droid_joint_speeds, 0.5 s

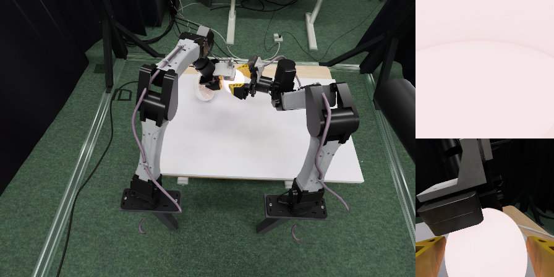R joints 9 112 56 42 -60 -9, 430 -32 164, 34 94 -10, 94 -34 -4, 83. L joints -18 128 114 -61 29 82, 446 22 113, 7 -53 -85, -97 18 -19, 22. Camera -190 47 824, 48 2 -88, 4 -100 0

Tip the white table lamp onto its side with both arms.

[-0.16, 0.32, -0.21, 0.60, -0.11, 0.06, 0.24, -0.32, 0.14, 0.09, -0.01, -0.73, -0.06, 0.99]
